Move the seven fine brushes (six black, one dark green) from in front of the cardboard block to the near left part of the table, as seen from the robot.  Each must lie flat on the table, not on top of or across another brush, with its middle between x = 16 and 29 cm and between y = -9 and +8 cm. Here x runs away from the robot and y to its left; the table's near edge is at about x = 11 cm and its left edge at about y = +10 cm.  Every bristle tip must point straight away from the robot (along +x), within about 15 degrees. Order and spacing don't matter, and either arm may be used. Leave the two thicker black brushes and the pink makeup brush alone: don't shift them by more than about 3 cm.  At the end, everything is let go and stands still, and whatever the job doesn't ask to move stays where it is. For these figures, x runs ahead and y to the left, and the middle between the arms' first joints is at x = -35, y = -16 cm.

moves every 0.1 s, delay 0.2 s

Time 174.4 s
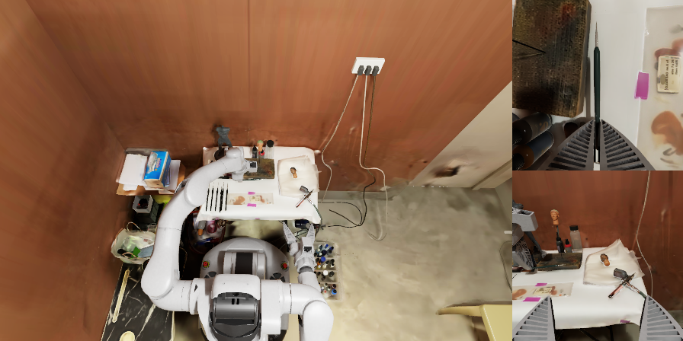C558 R553809368500538593600504498119e530764208 L484837442504598518507517402004e452713358

hold
hold
L498496492499493499500
L496494485499488499500
L491494477498480499500
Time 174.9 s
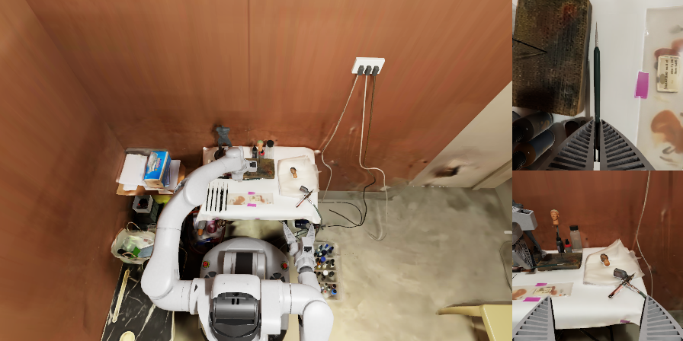C558 R553809368500538593600504498119e530764208 L484837441505598517509517402004e451711358

L489495470498473498500
L485498468497470498500
L482500469497471499500
L481504470496471499500
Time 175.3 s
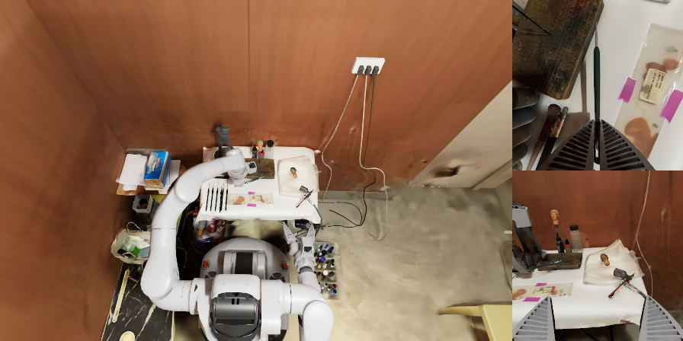C558 R553809368500538593600504498119e530764208 L483834432504599516540514409004e444707358

L482506470496471499500
L482508472496470498500
L483507472496468498500
L484507476497465498500
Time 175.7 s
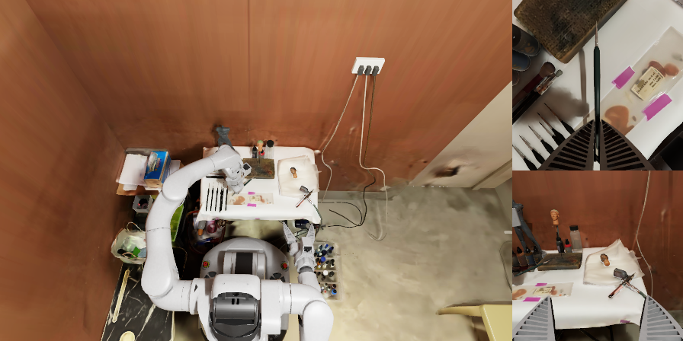C558 R553809368500538593600504498119e530764208 L479834421501599513572508431004e433708360

L484505480498464498500e473491495
L485506485498466498500
L488505490499469497500
L491507493500479498500
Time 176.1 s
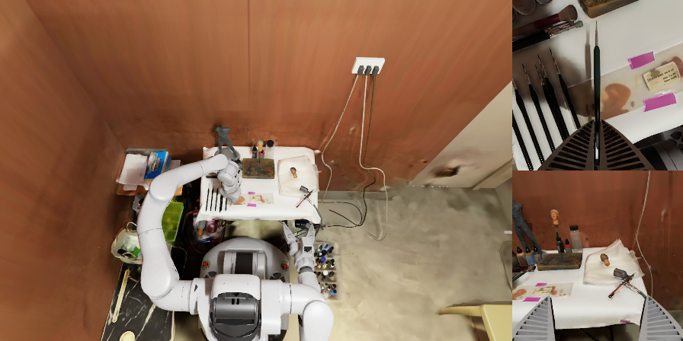C558 R553809368500538593600504498119e530764208 L473838410499600507595503470004e423708359

L493507496500486499500e494496498
L497508498500493500500e503497500
L501508503
L502509501
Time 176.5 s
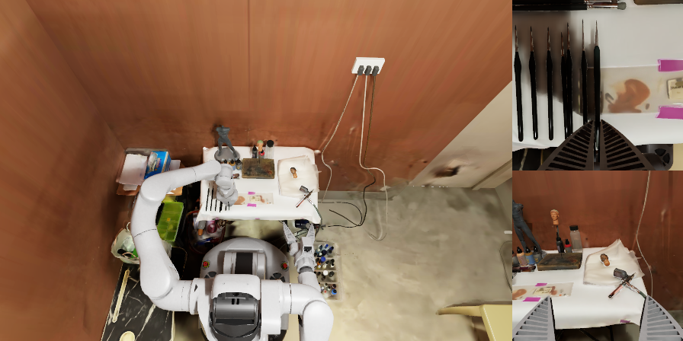C558 R553809368500538593600504498119e530764208 L469841406500600506600501497004e418707358

L500510501
L500508502
L500507501
L499505501
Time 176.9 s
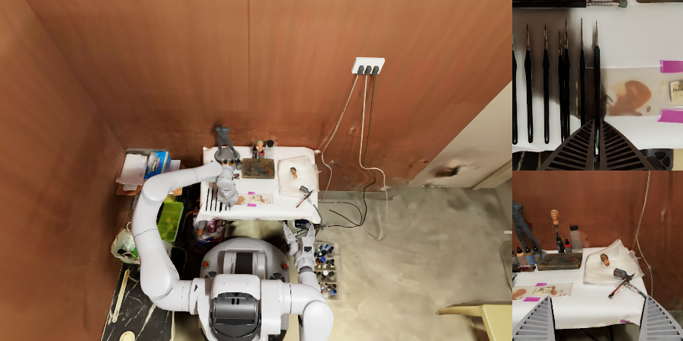C558 R553809368500538593600504498119e530764208 L470844406500600506600500498004e419708359

L499505501
L500503501e505498501
L500502502e505498500
L502499504
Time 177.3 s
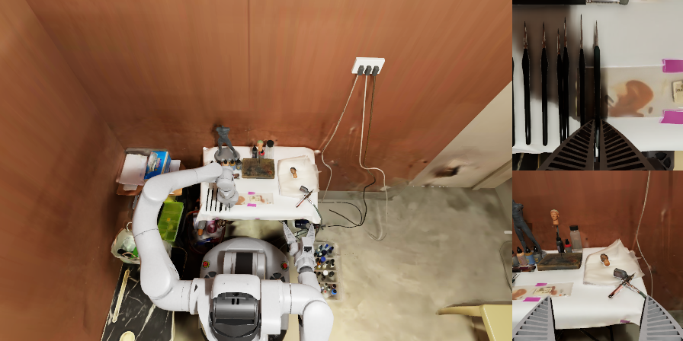C558 R553809368500538593600504498119e530764208 L470845406500600506600501498004e419709359

L501500503
L501500502
L501500502
L501500502
L501500502
L501500502
hold
L500500501500500499514
L500500501500500499510
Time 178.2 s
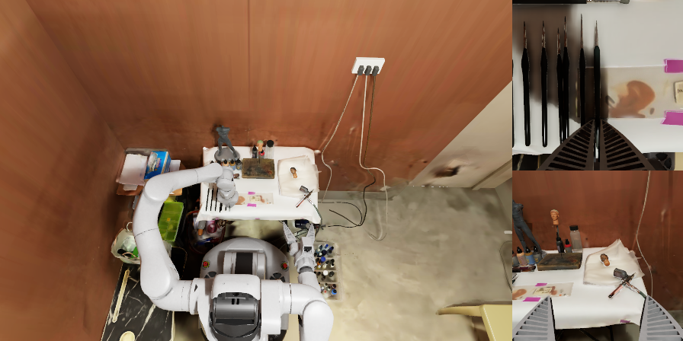C558 R553809368500538593600504498119e530764208 L470846407500600506600501498004e420708359

L499500500500500500505
hold
hold
hold
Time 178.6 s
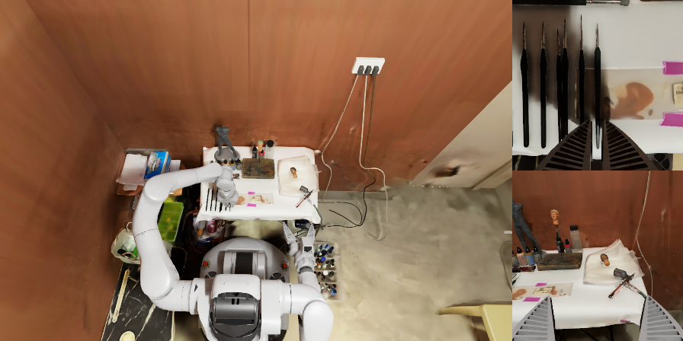C558 R553809368500538593600504498119e530764208 L470845407501600506600499498014e419708359

L499495499
L499489499
L500476497
L500466494
L500462489
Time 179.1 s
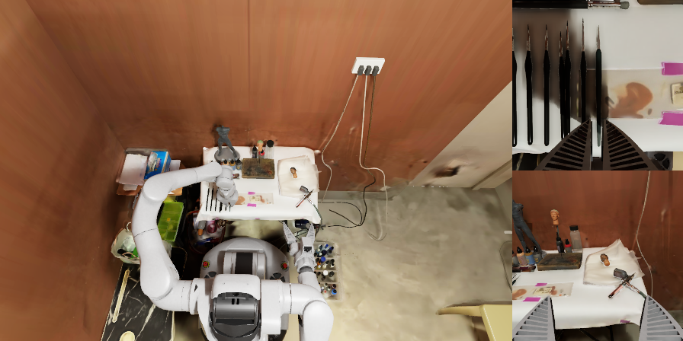C558 R553809368500538593600504498119e530764208 L470842407500600506600500498014e418706358

L500461484
L499472487
L497487489
L499494494
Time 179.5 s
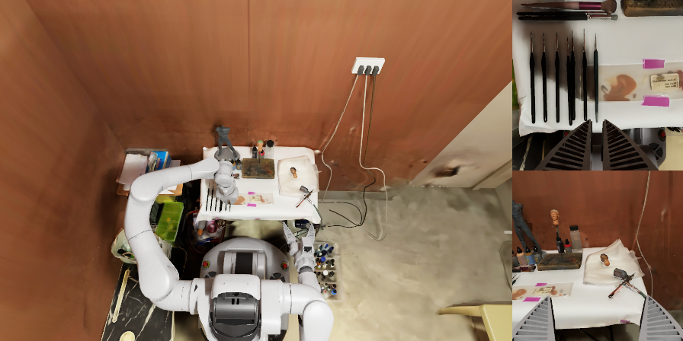C558 R553809368500538593600504498119e530764208 L470828402500600507600500497014e412700355

L499497498
hold
hold
hold
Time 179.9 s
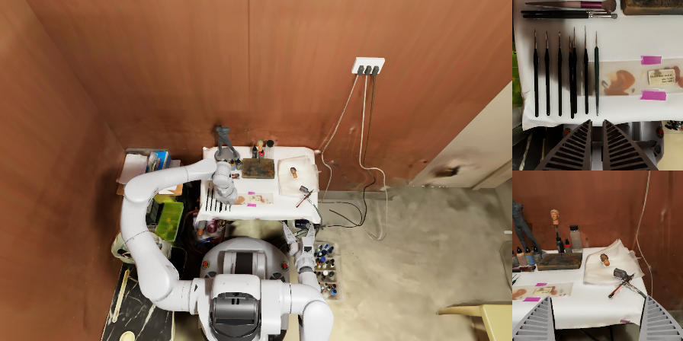C558 R553809368500538593600504498119e530764208 L470825401501600507600499497014e408699354

hold
hold
hold
hold
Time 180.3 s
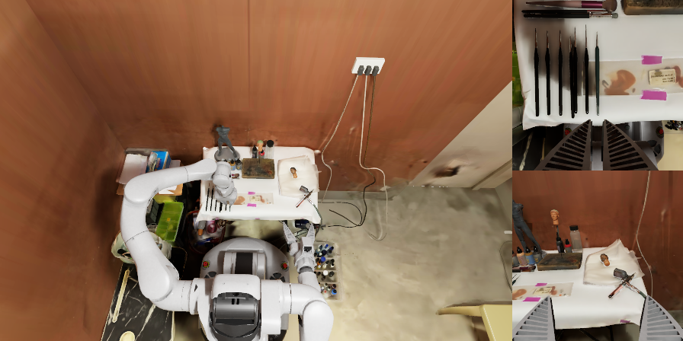C558 R553809368500538593600504498119e530764208 L470825400501600507600499497014e408699354

hold
hold
hold
hold
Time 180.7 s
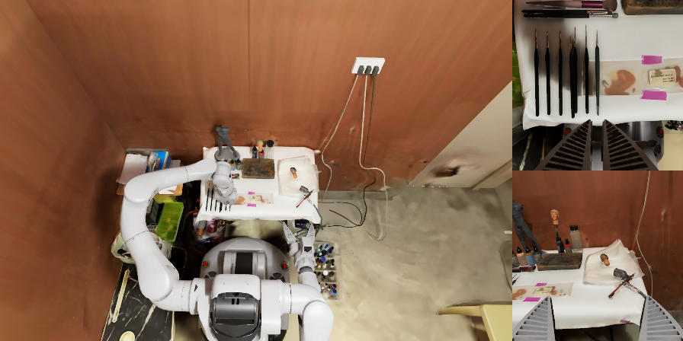C558 R553809368500538593600504498119e530764208 L470825400501600507600499497014e408699354

hold
hold
hold
hold
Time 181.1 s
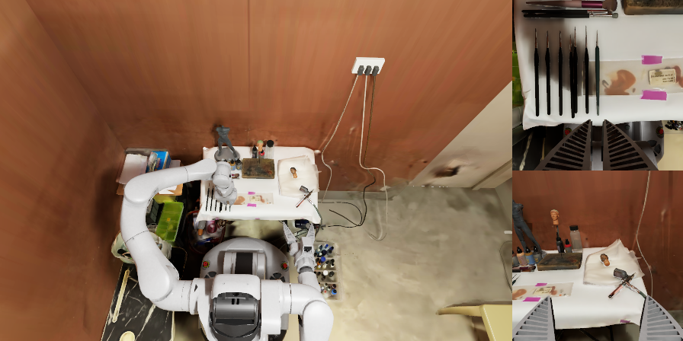C558 R553809368500538593600504498119e530764208 L470825400501600507600499497014e408699354

done
